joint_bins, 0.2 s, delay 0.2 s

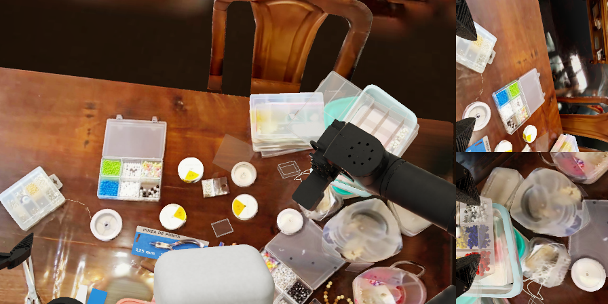R joints 73 -132 -60 -109 14 5 80, 467 -266 205, 14 -31 -94, 55 81 -19, 63. L joints 33 8 61 -139 1 45 -77, 265 449 221, 75 -30 -59, -36 -93 2, 92. Camera -29 -44 1565, 35 4 -93, 12 -99 0

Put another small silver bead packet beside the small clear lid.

128 129 128 127 129 127 127 155 128 128 128 128 128 128 128 255
